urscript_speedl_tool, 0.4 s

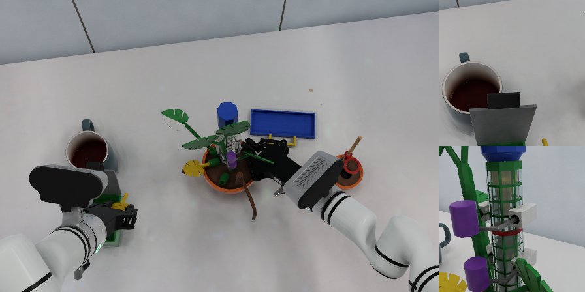R 53 965 367, -65 37 66, 71 0 70, 5. L -169 915 232, 14 87 47, 98 -7 -16, 33. Camera 1030, 0 94 35, 100 0 0

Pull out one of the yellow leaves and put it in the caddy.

speedl(in_tool([0.000, 0.000, 0.000, 0.00, 0.00, 0.00]), a=5) # right
rq_move(255) # right
speedl(in_tool([-0.016, -0.058, 0.012, 0.14, 0.15, -0.06]), a=5) # left
rq_move(255) # left
